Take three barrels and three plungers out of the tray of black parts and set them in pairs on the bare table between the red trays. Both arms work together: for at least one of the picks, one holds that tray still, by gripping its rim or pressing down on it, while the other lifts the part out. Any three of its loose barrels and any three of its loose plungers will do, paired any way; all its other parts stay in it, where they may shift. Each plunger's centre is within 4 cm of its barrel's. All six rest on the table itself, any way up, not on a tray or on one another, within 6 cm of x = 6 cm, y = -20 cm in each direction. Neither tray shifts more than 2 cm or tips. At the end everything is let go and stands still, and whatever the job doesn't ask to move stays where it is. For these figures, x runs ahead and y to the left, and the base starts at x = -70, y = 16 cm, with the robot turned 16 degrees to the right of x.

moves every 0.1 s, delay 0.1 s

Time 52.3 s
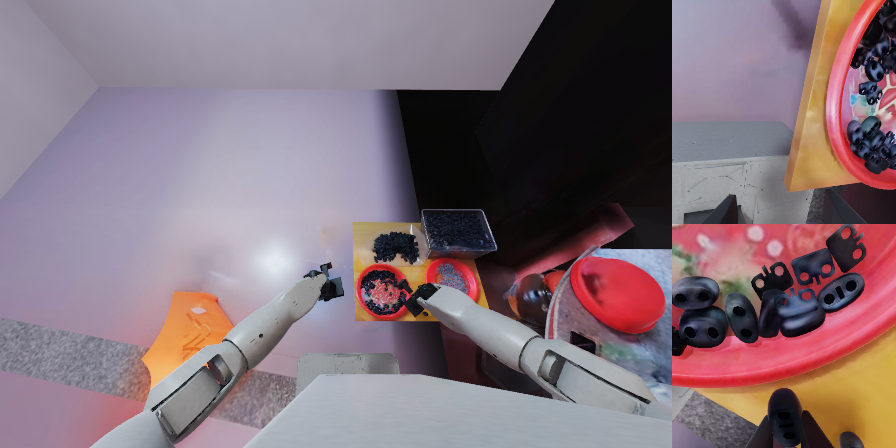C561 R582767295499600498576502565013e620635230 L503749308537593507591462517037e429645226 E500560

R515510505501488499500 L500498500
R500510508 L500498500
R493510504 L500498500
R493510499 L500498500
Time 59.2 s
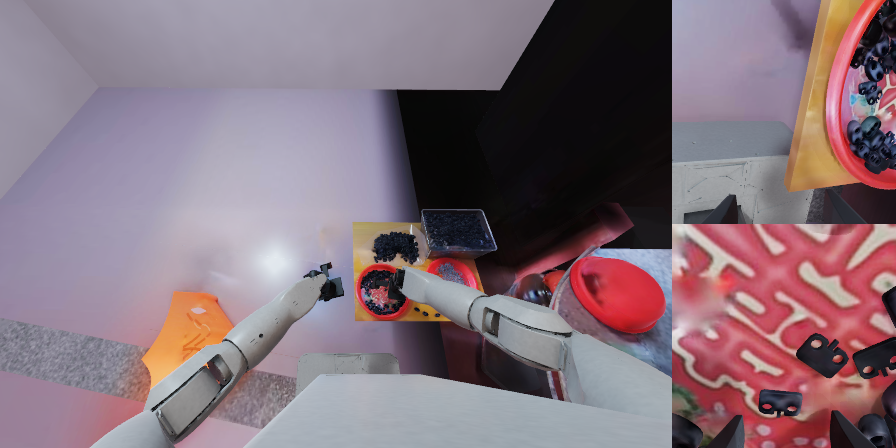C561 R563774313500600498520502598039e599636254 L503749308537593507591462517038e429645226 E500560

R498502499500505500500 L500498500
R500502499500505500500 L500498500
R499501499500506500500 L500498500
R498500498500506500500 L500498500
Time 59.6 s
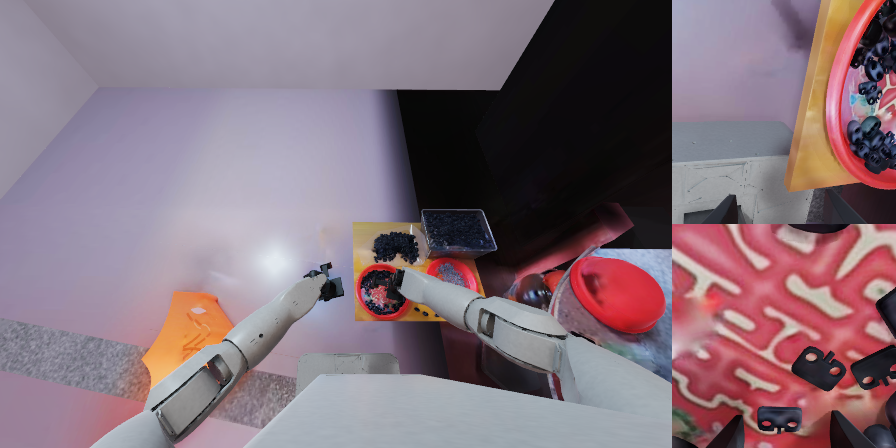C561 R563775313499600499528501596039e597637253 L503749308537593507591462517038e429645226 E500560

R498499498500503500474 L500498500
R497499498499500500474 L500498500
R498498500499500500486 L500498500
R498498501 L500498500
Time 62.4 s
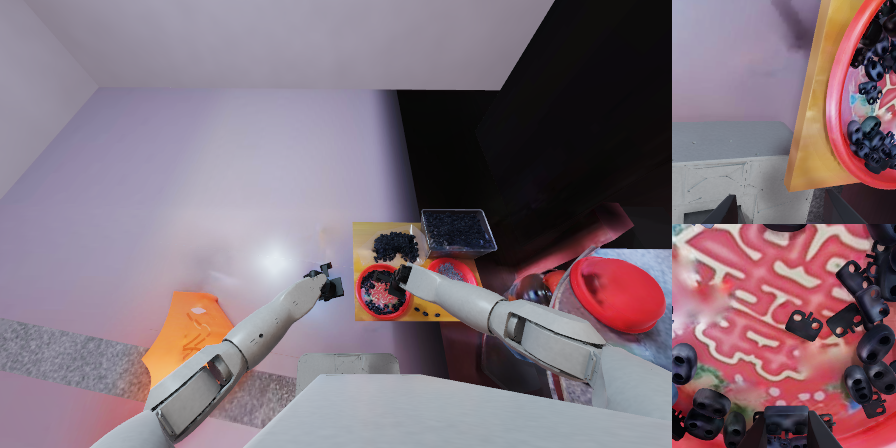C561 R564763313497600500541501591018e611634249 L502749308537593507591462517038e429645226 E500560

R567502469498523498500 L500498500
R566502469498523498500 L500498500
R557502472499521499500 L500498500
R549502475500519499500 L500498500
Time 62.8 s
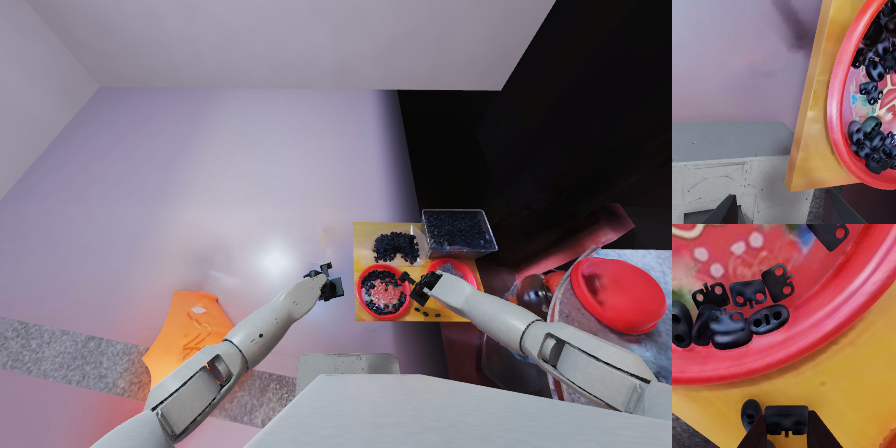C561 R588763306498600500569501573018e622633237 L503750308537593507591462517038e429645226 E500560

R540506478499516499500 L500498500
R533509481499514499500 L500498500
R521515486499511499500 L500498500
R514518491500510499500 L500498500
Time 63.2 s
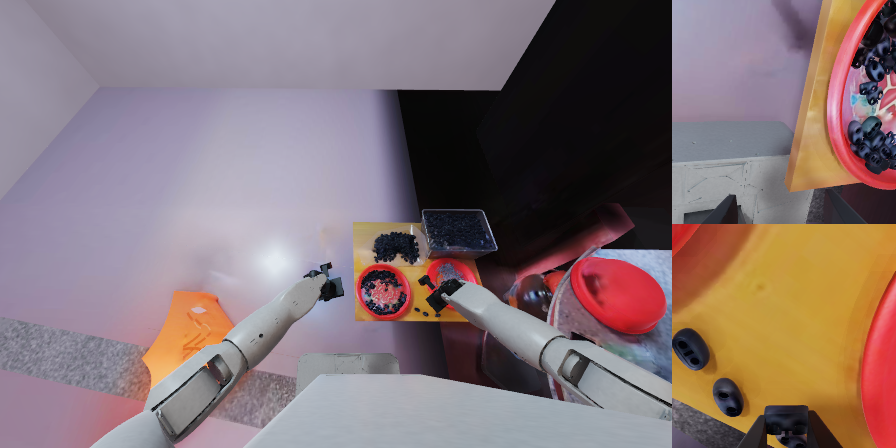C561 R604765300499600500583501555018e626632229 L503750308537593507591462517038e429645226 E500560

R504519494500505500500 L500498500
R496517497 L500498500
R496514497 L500498500
R498510500 L500498500
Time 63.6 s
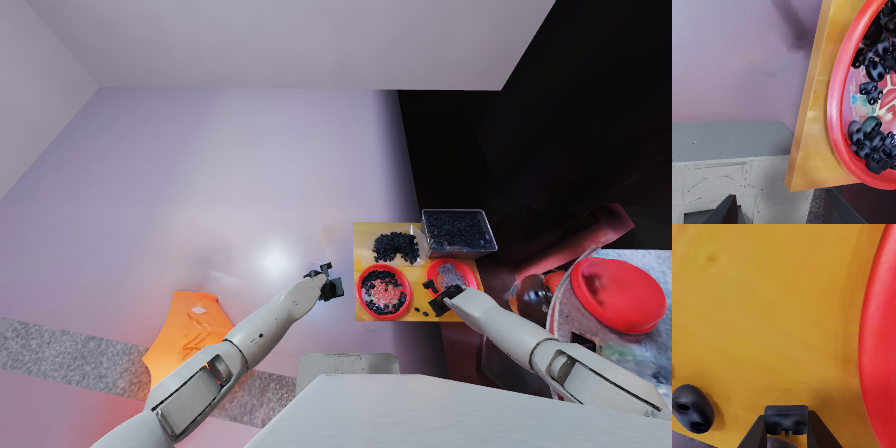C561 R607773297500600499587501549018e621635229 L503750308537593507591462517038e429645226 E500560

R499506502 L500498500
R499504502 L500498500
R498502501500500500514 L500498500
R497500499500500500509 L500498500
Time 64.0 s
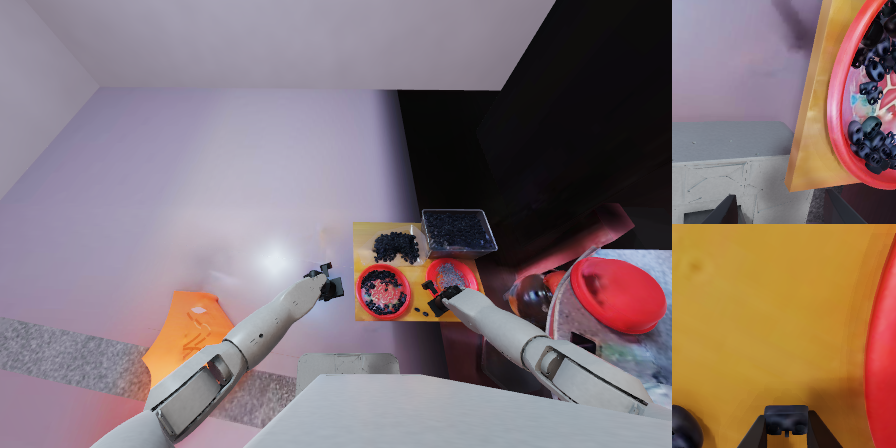C561 R608776297500600500587500549020e618637231 L503750308537593507591462517038e429645226 E500560

R498499499500499500505 L500498500
L500498500
L500498500
L500498500
L500498500
L500498500
L500498500
L500498500
L500498500
R499498500 L500498500
L500498500
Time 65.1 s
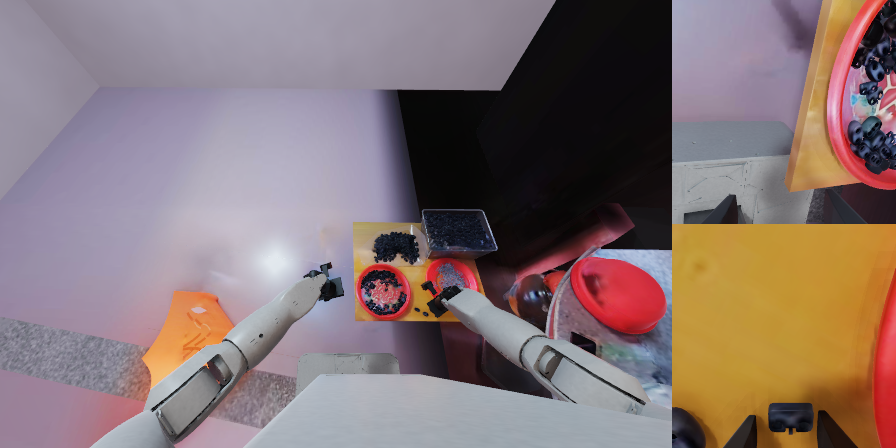C561 R607776297500600500587500549027e618637231 L503750308537593507591462517038e429645226 E500560

L500498500
L500498500
L500498500
L500498500
L500498500
L500498500
R500489500500499500500 L500498500
R499479500500497500500 L500498500
R498475503500490500500 L500498500
R505476504500484499500 L500498500
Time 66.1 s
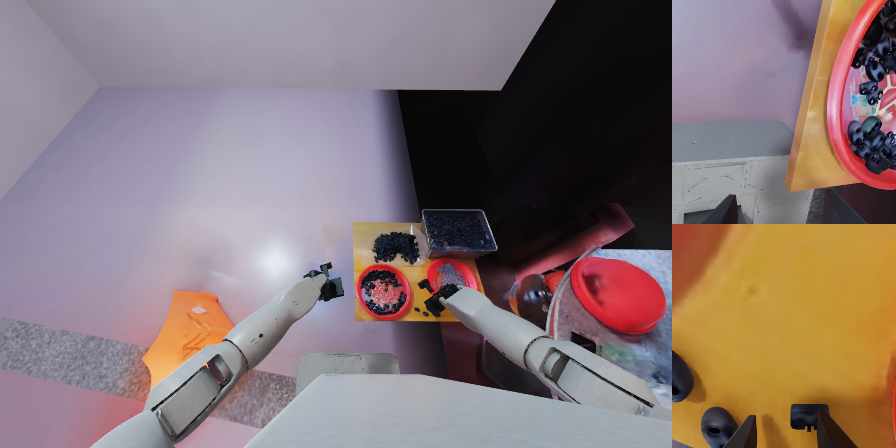C561 R602772298498600500584502554027e621635230 L503750308537593507591462517038e429645226 E500560

R502480507500481498500 L500498500
R495482514501481499500 L500498500
R488484522501481500500 L500498500
R483487523501481501500 L500498500
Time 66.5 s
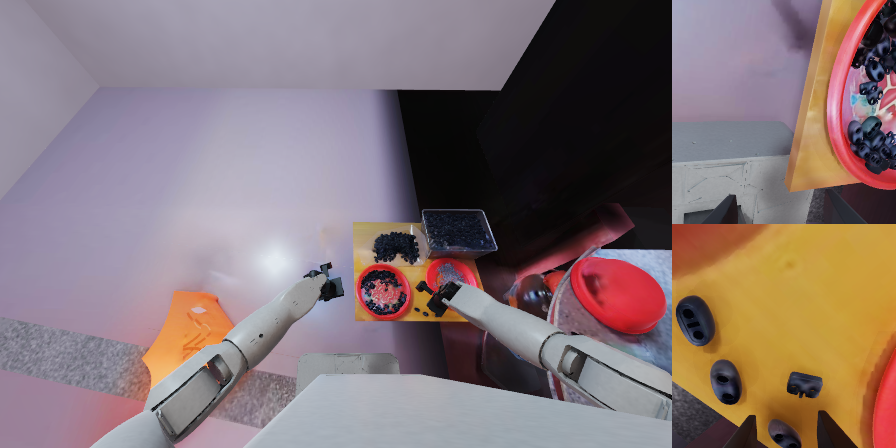C561 R602767298500600498567501574027e627631233 L503750308537593507591462517038e429645226 E500560

R484490523502481500500 L500498500
R483493521501482500500 L500498500
R480495519500482501500 L500498500
R480495521501481501500 L500498500
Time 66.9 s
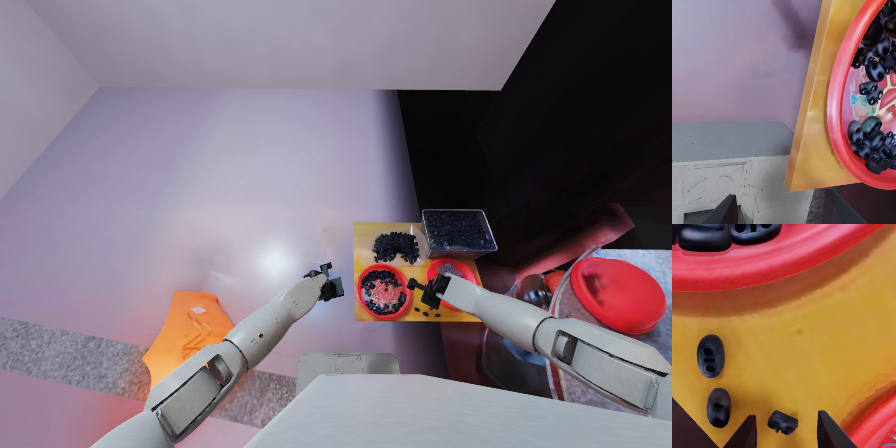C561 R595765305500600499544501590027e626629241 L503750308537593507591462517038e429645226 E500560

R481495522501481500500 L500498500
R482496521501481500500 L500498500
R481496521501481501500 L500498500
R480496520501481501500 L500498500
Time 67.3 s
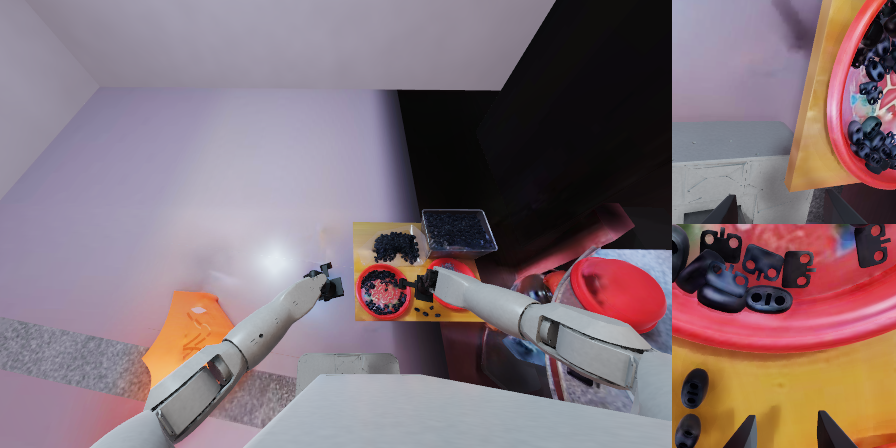C561 R588765311500600499517501598027e622628249 L503750308537593507591462517038e429645226 E500560

R481496520501482500500 L500498500
R481496520500482500500 L500498500
R480498519500481500500 L500498500
R480499519501482500500 L500498500
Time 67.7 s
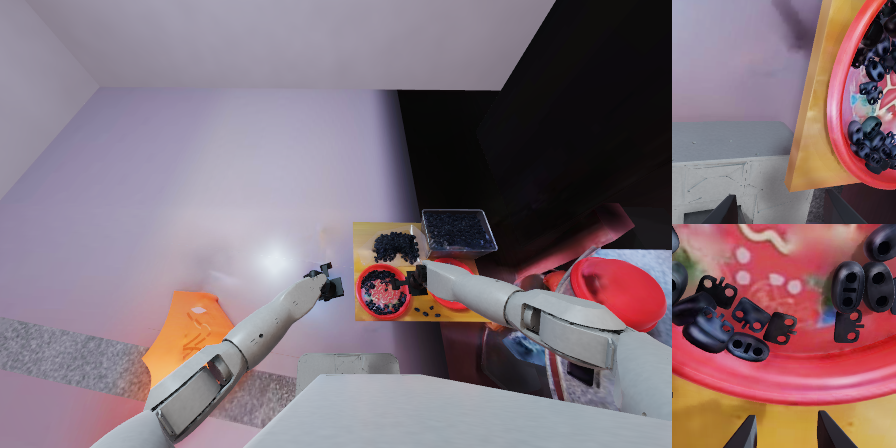C561 R581765317500600499490501599027e616628256 L503750308537593507591462517038e429645226 E500560

R486498513501489500500 L500498500
R490501509500491500500e486504503 L500498500
R494504507500490500500e484505501 L500498500
R497507505500491500500 L500498500
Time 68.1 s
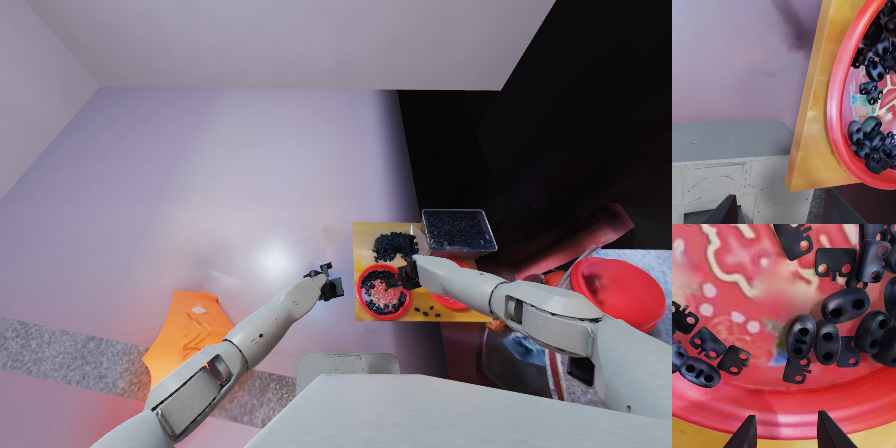C561 R576765323500600501471499596027e609629260 L503750308537593507591462517038e429645226 E500560

R495506499499493500500 L500498500
R495504501500500500500 L500498500
R498504501500505500500 L500498500
R500503500500505500500 L500498500
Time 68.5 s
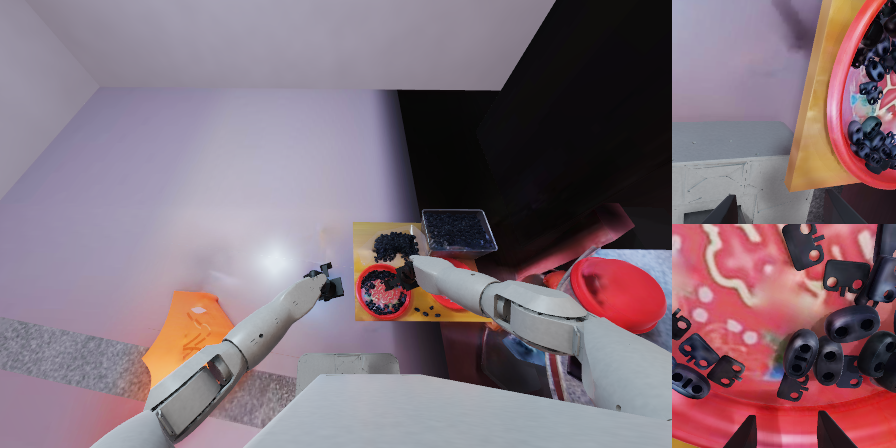C561 R574769323500600499466501594027e605630261 L503750308537593507591462517038e429645226 E500560

R502503499500505500500 L500498500
R501504499500507500500 L500498500
R501504499500508500500 L500498500
R499503499500508500500 L500498500
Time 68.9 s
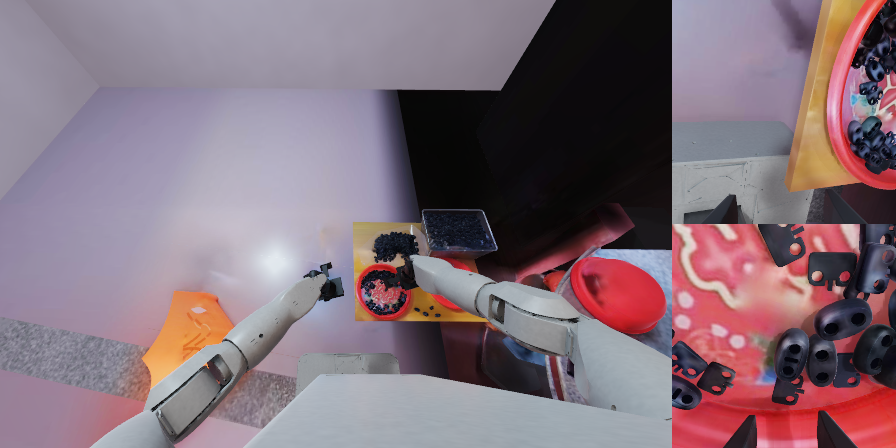C561 R575770323500600499473501596027e602632260 L503750308537593507591462517038e429645226 E500560

R499501499500505500500 L500498500
L500498500
L500498500
R501498500 L500498500
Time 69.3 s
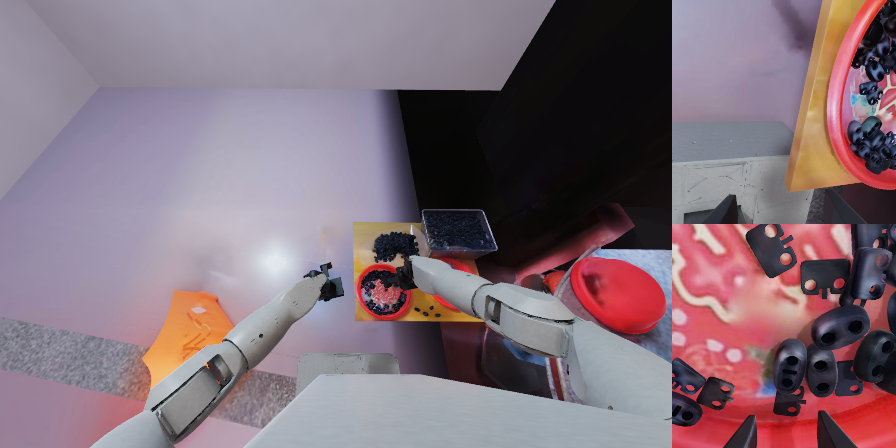C561 R574771323500600499478501598027e600633260 L503750308537593507591462517038e429645226 E500560

R501498500 L500498500
L500498500
L500498500
L500498500
L500498500
L500498500
L500498500
L500498500
L500498500
R500501500499502501500 L500498500
R500503499498504501500 L500498500
R500505499498505500500 L500498500
R496506498499505501500 L500498500
R493504498 L500498500
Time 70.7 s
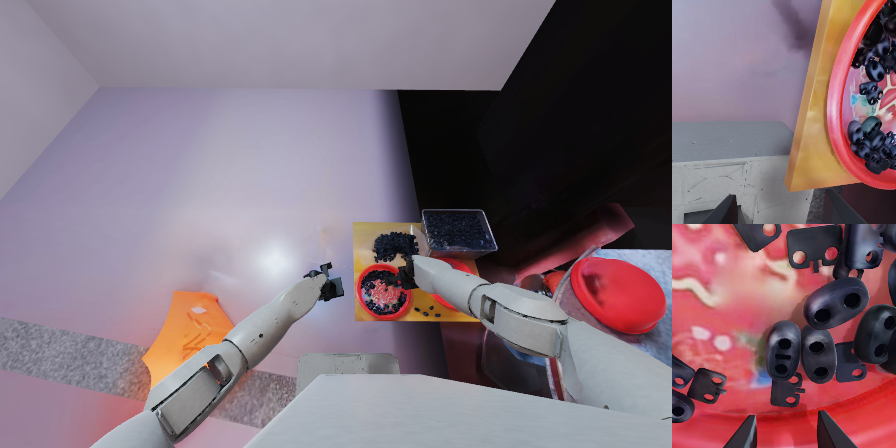C561 R577773324500600498485502599027e597634260 L503750308537593507591462517038e429645226 E500560

R495503498499502500500 L500498500
R497502499500504500500 L500498500
R498501500500505500500 L500498500
R499501499500505500500 L500498500
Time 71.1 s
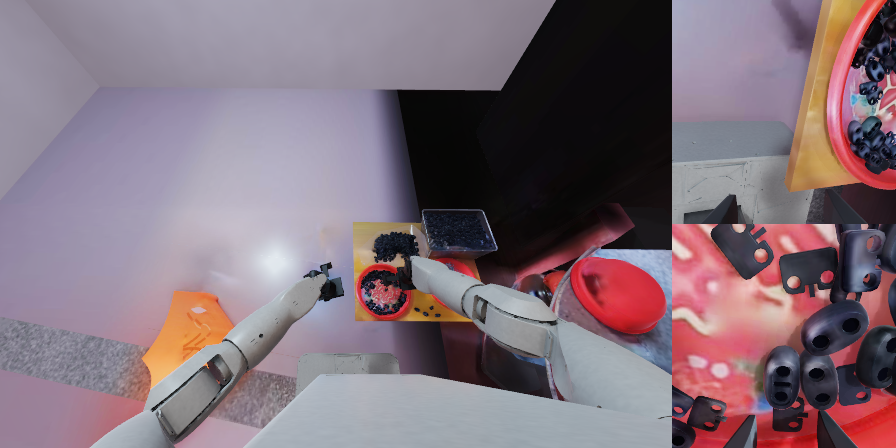C561 R575775323499600498490502600027e594635260 L503750308537593507591462517038e429645226 E500560

R498501499500505500500 L500498500
R497500499500505500500 L500498500
R497500499500503500500 L500498500
R498499500 L500498500
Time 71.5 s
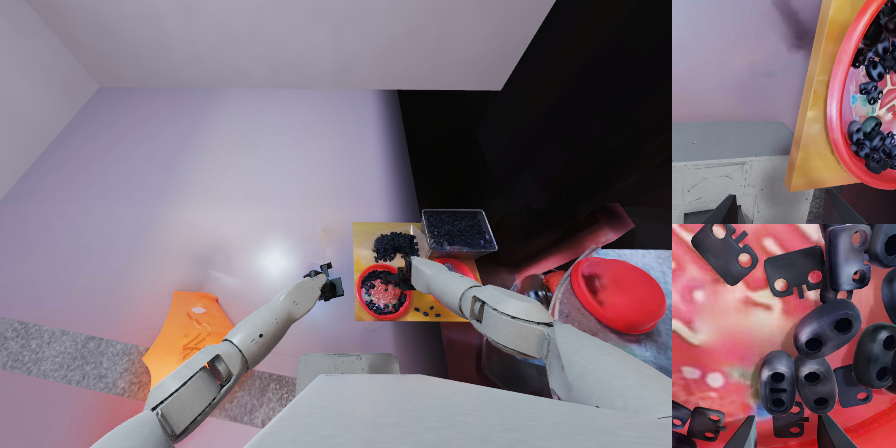C561 R575776323499600498497502600027e592636259 L503750308537593507591462517038e429645226 E500560

R498498500 L500498500
R498498500 L500498500
R499498500 L500498500
R499498500 L500498500
R499498500 L500498500
R499498500 L501498500
R499498500 L500498500
R499498500 L500498500
R500498500 L500498500
R500498500 L500498500
R500498500 L500498500
R500498500 L500498500
R500498500500500500489 L500498500
R500498500500500500489 L500498500
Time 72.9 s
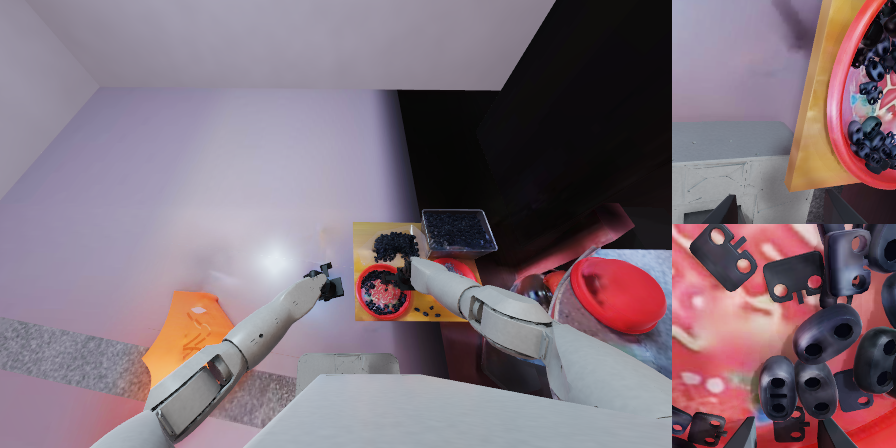C561 R575776323499600498498502600025e592636259 L503750308537593507591462517038e429645226 E500560

R500498500500500500489 L500498500
R500498500500500500495 L500498500
L500498500
R500498500 L500498500
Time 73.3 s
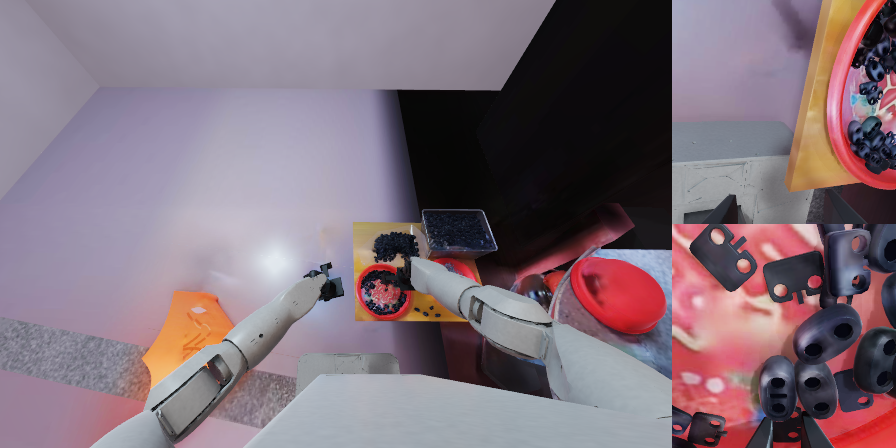C561 R575776323499600498498502600013e592636259 L503750308537593507591462517038e429645226 E500560

R500493500 L500498500
R500487500 L500498500
R501479500 L500498500
R510475500 L500498500
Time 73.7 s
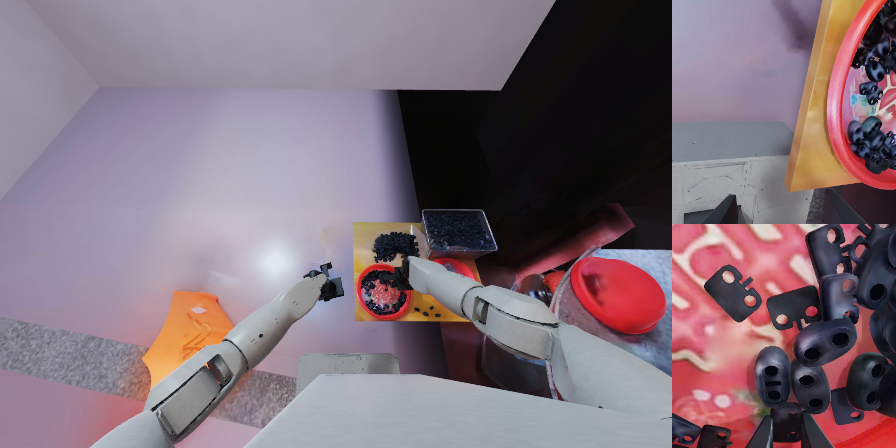C561 R571773323498600498497502600013e596635259 L503750308537593507591462517038e429645226 E500560

R513477501 L500498500
R512480501 L500498500
R507487502 L500498500
R502493502 L500498500
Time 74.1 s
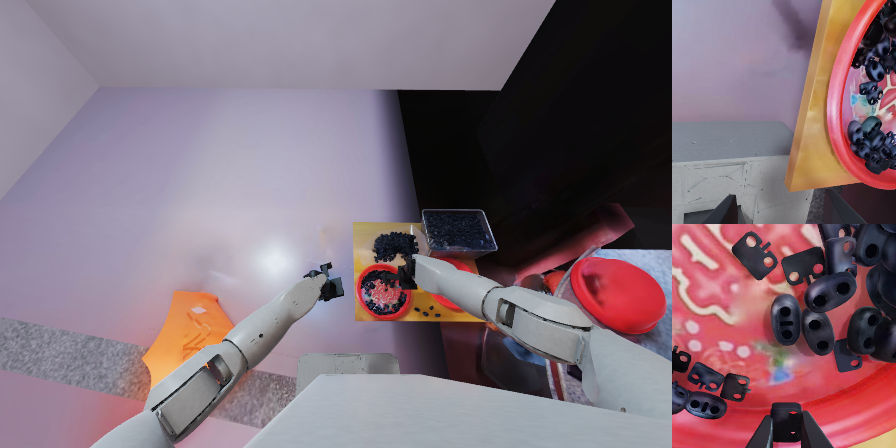C561 R574766322499600498498502600013e606632257 L503750308537593507591462517038e429645226 E500560

R503497501
R502498500 L500498500
R502498500 L500498501
R502497500 L500498500
R501497500 L500498500
R501498500 L500498500
R500498500 L500498500
R500498500 L500498500
R501498500 L500498500
R500498500 L500498500
R500498500 L500498500
R506497495500511500500 L500498500
R511497489500522500500 L500498500
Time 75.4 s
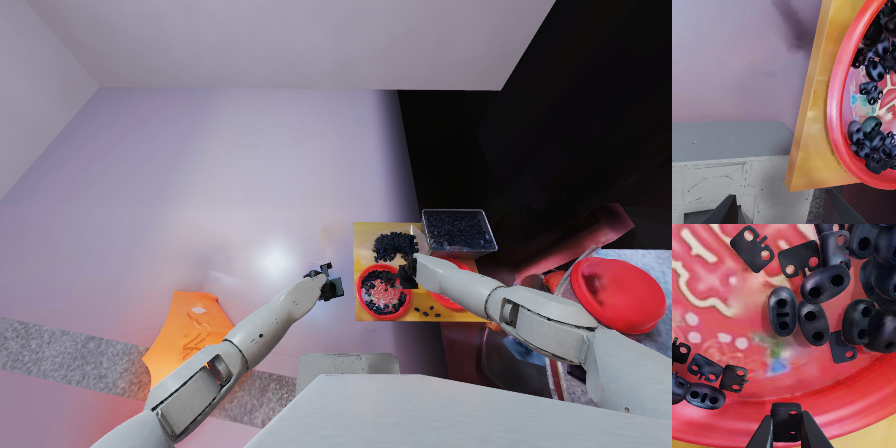C561 R574765322499600498501502600013e608631256 L503750308537593507591462517038e429645226 E500560

R517498483500528500500 L500498500
R523502474499530499500 L500498500
R523503470498531499500 L500498500
R520502471498530500500 L500498500
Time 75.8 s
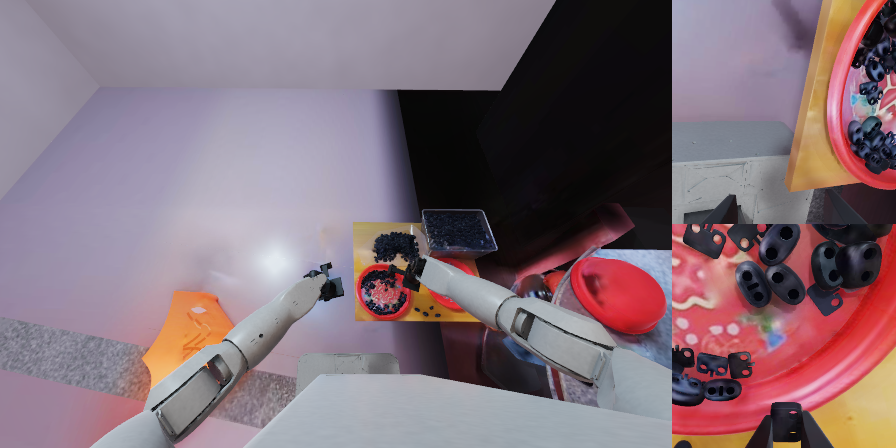C561 R579763319498600500540501591013e612633249 L503750308537593507591462517038e429645226 E500560

R517501474499530500500 L500498500
R517501475499530499500 L500498500
R516502473499530499500 L500498500
R515504471499530500500 L500498500
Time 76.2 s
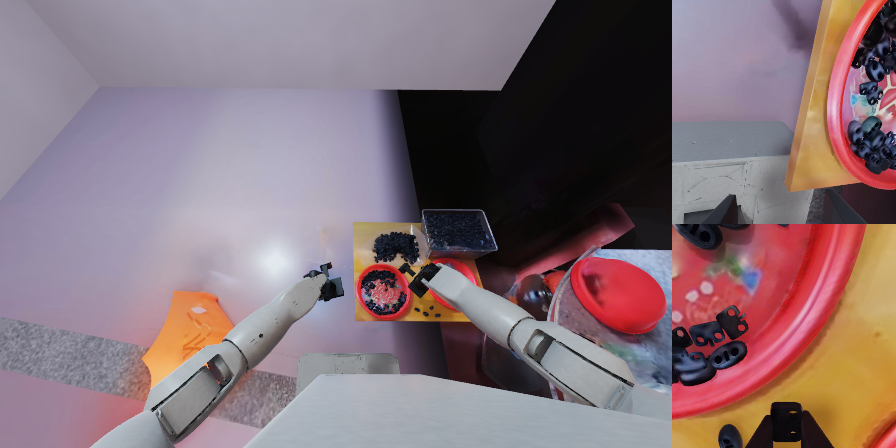C561 R587762314499600501576500564013e615637237 L503750308537593507591462517038e429645226 E500560

R514506469498530501500 L500498500
R510507470498530501500 L500498500
R506509471498530501500 L500498500
R502511473498530501500 L500498500
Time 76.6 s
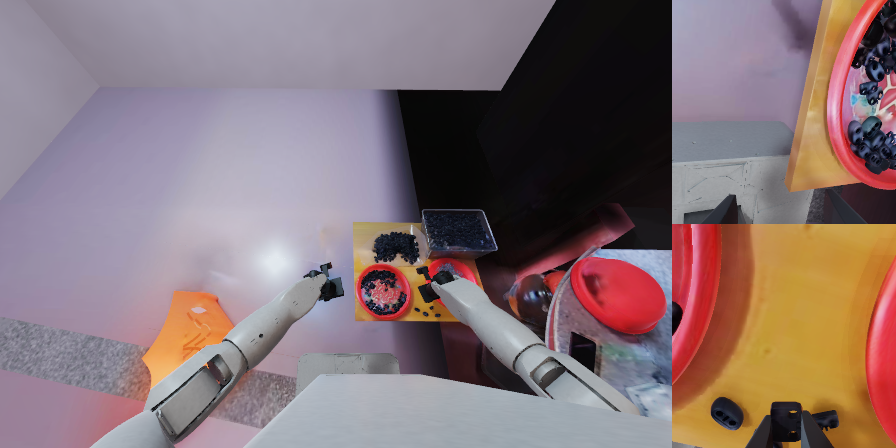C561 R596763307500600502597499524013e612641223 L503750308537593507591462517038e429645226 E500560

R499516476498530501500 L500498500
R496521480499530502500
R492522485499517502500e481504500 L500498500
R491519490499505501500e496499509 L500498500
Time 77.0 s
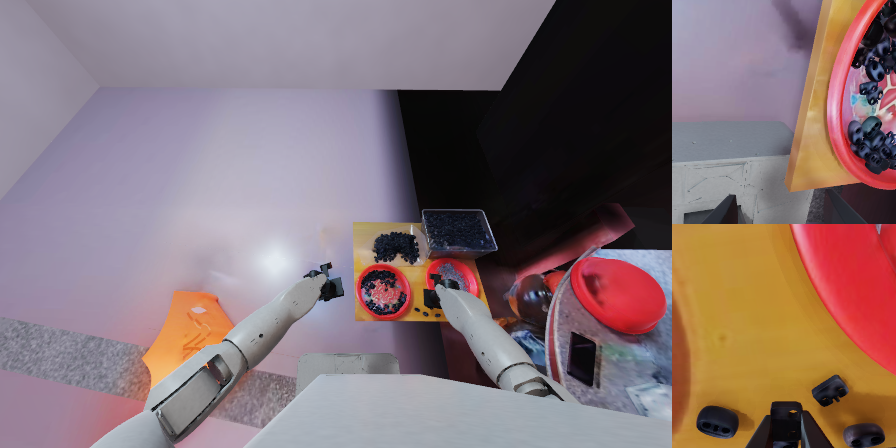C561 R599769300500600500599500484013e601646216 L503750308537593507591462517038e429645226 E500560

R500512498 L500498500
R513506507 L500498500
R511506504 L500498500
R505506498 L500498500
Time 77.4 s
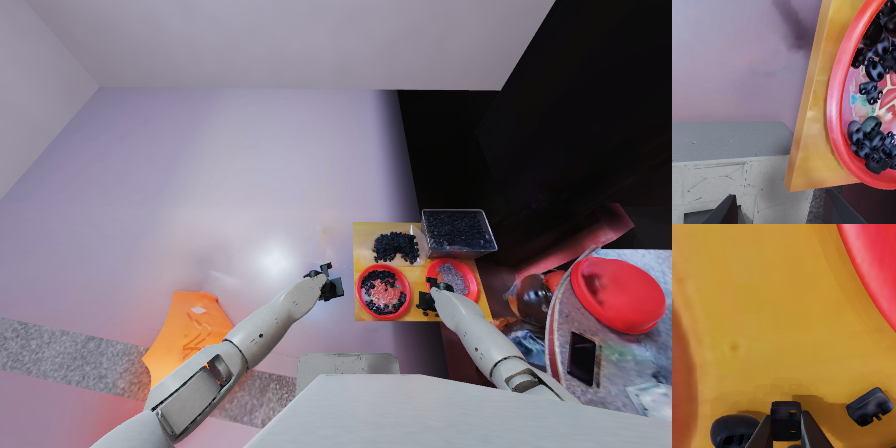C561 R597774300499600500598501481013e599647219 L503750308537593507591462517038e429645226 E500560

R500503496500499500509 L500498500
R500500498500500500509e504497501
R500499499500500500506 L500498500
R503498500 L500498500
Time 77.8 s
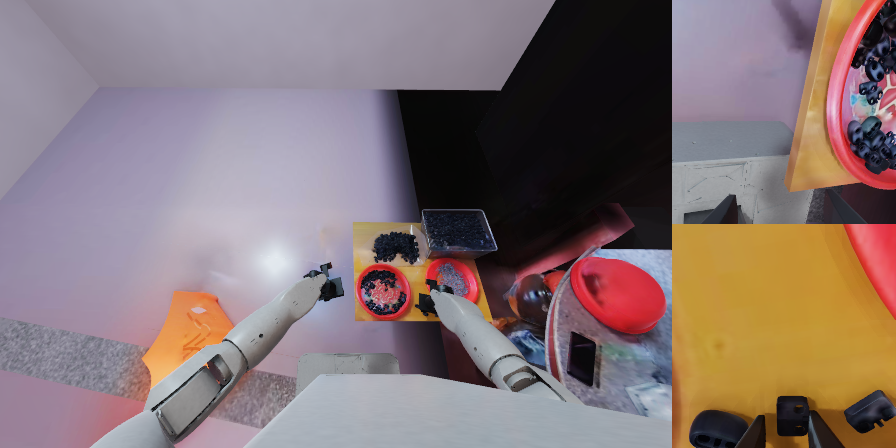C561 R596777297498600499598501482020e599647220 L503750308537593507591462517038e429645226 E500560

R505497502
R505498501 L500498500
R502498500 L500498500
R501498500 L500498500
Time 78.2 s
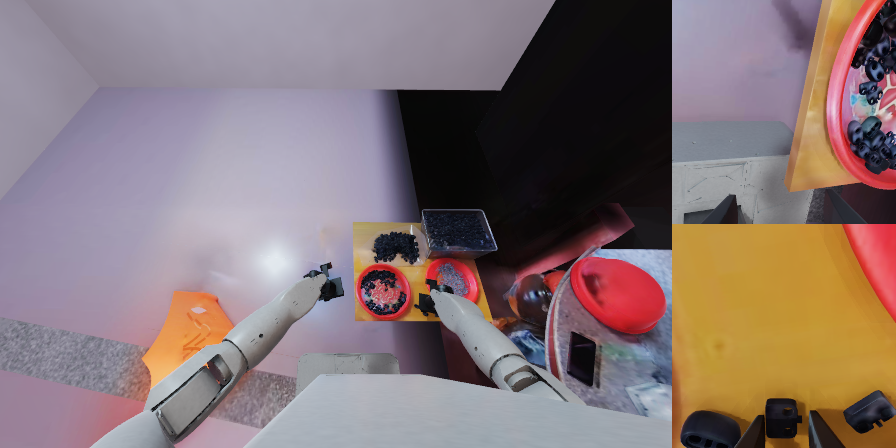C561 R597776298499600500598501482020e599646220 L503750308537593507591462517038e429645226 E500560

L500498500
L500498500
L500498500
R500498500 L500498500
L500498500
L500498500
hold
L500498501
L500498500
L500498500
R500498500
R500489500 L500498500
R500481500 L500498500
R497476502500502500511 L500498500
R495478499500503500511 L500498500
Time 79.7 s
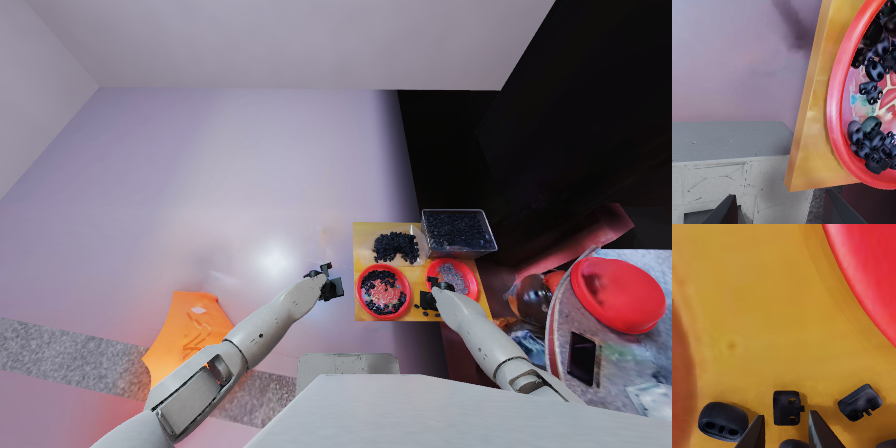C561 R597771300499600501598501481022e601646218 L503750308537593507591462517038e429645226 E500560

R485482501500504500507e503498490
R479485503499504501500e500498496 L500498501
R472488510500504501500 L500498500
R471490515500505500500 L500498500
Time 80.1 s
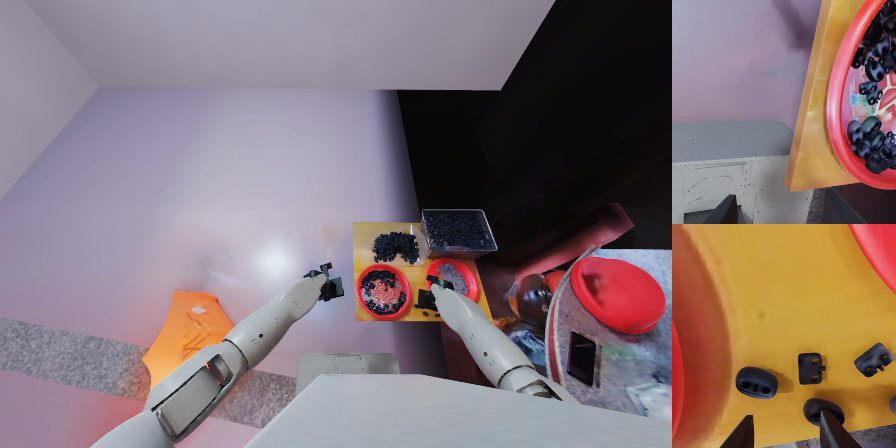C561 R594766300500600499597500475030e601646214 L503750308537593507591462517038e429645226 E500560

R459494517500506501500
R451497517500506502500e476503515 L500498500
R458498514501504502500e484501514 L500498500
R467498515501504501500 L500498500
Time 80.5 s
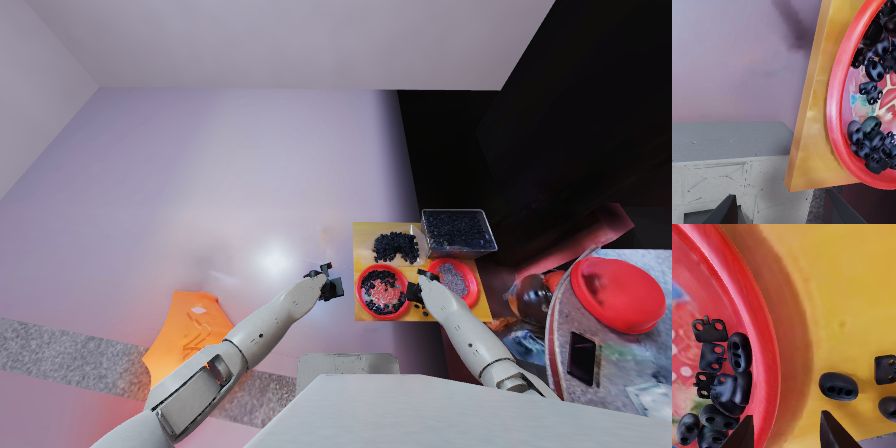C561 R579764306500600500595500468030e593648218 L503750308537593507591462517038e429645226 E500560

R474497518500506499500 L500498500
R467499516499506501500 L500498500
R457499518500506502500 L500498500
R458499516501505502500 L500498500
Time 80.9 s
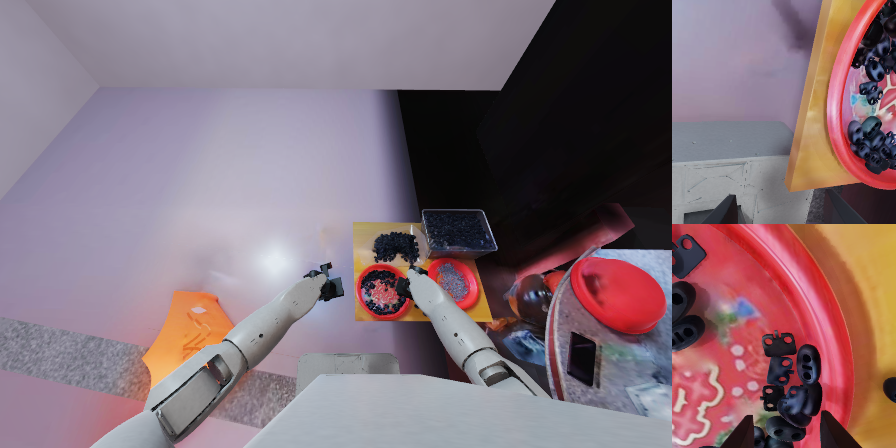C561 R571765311502600499592498460030e585649223 L503750308537593507591462517038e429645226 E500560

R466499513500504501500e481497516 L500498500
R478499509500503501500e490497512 L500498500
R489502507500502500500 L500498500
R492504506500503500500 L500498500
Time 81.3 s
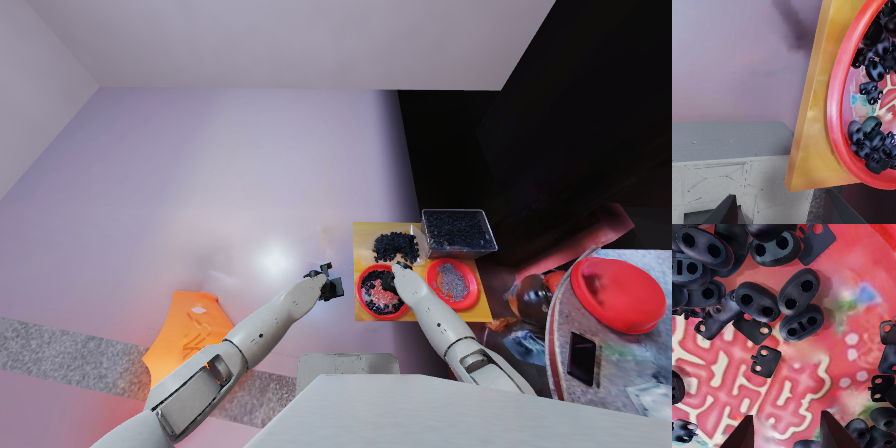C561 R559766315500600500590500456030e577649229 L503750308537593507591462517038e429645226 E500560

R490505505
R486503504
R489502504501503501500 L501498500
R494504502501506500500 L500498500
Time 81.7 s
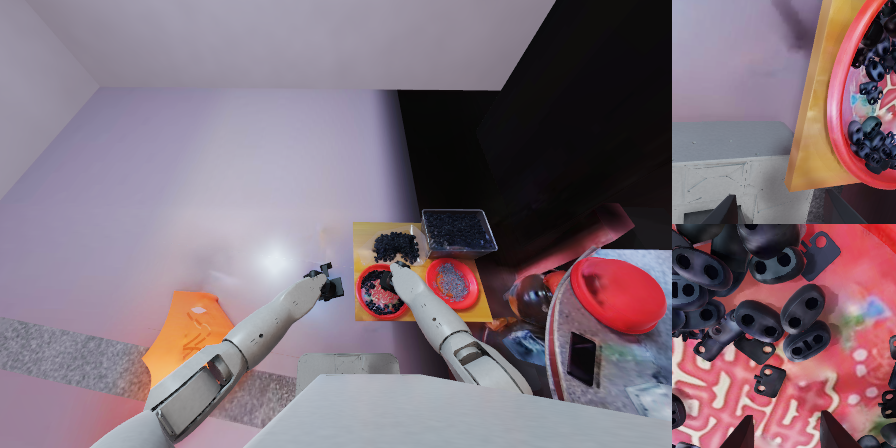C561 R558768317501600500588499453030e575649232 L503750308537593507591462517038e429645226 E500560

R495503500500505500500 L500498500
R495503499499505501500 L500498500
R495502500500506501500 L500498500
R495501502500507501500 L500498500
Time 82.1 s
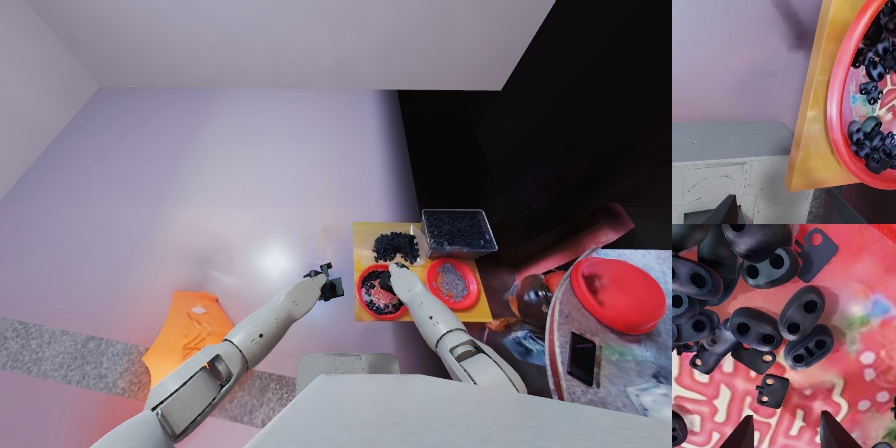C561 R558770317501600500584499446030e573649233 L503750308537593507591462517038e429645226 E500560

R494502500500507501500 L500498500
R494501500500504501500
R494499500 L500498500
R495497500
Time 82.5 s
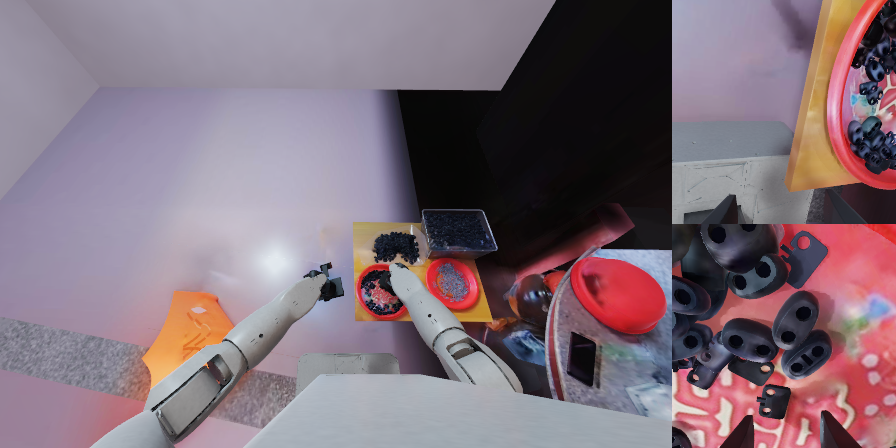C561 R558772317501600500580500440030e571648234 L503750308537593507591462517038e429645226 E500560

R496497501
R496498500
R497498500 L500498500
R497497501
R498497501
R500498500
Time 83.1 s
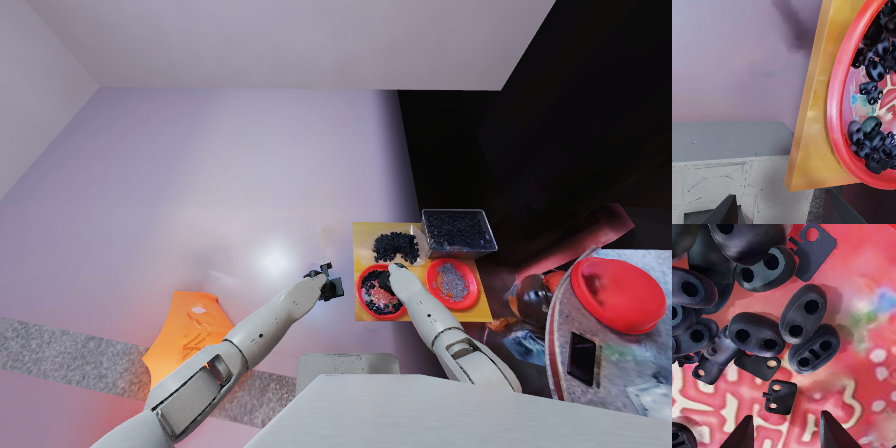C561 R557772317500600500580500440030e570648234 L503750308537593507591462517038e429645226 E500560

R500498500 L500498500
R500498500 L500498500
R500498500 L501498500
R500498500
L500498500
L500498500
hold
L500498500
L500498500
R500501500500502499500
R499503500501505498500 L500498500
R498504500501506498500 L500498500
R497505499500505499500
